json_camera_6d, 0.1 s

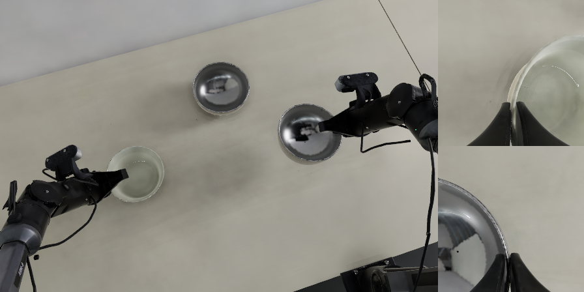R 262 -42 840, -27 12 95, 95 -13 29, 4. L -238 79 833, 29 -8 95, 88 -38 -30, 4. Camera 884, 0 -33 -94
{"right": {"position": [0.262, -0.042, 0.840], "rotation": [-0.160, -0.984, 0.083, 0.949, -0.131, 0.287], "gripper": 0.004}, "left": {"position": [-0.238, 0.079, 0.833], "rotation": [-0.382, -0.923, 0.039, 0.876, -0.376, -0.302], "gripper": 0.004}}

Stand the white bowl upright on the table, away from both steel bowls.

{"right": {"position": [0.265, -0.048, 0.833], "rotation": [-0.162, -0.985, 0.061, 0.950, -0.139, 0.279], "gripper": 0.000}, "left": {"position": [-0.270, 0.096, 0.828], "rotation": [-0.387, -0.921, 0.046, 0.873, -0.382, -0.303], "gripper": 0.000}}
